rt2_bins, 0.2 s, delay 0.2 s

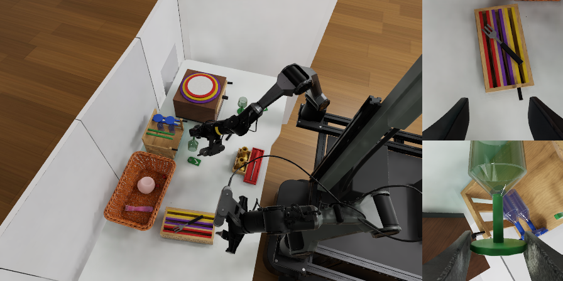R 457 -28 120, 77 -13 -63, 51 71 48, 42. L 237 344 241, 54 0 -84, 1 -100 0, 50. Camera 206 568 1107, 15 -50 -85, -96 -29 0

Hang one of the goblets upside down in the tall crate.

0 134 133 129 108 125 148 255 128 128 128 128 128 128 126
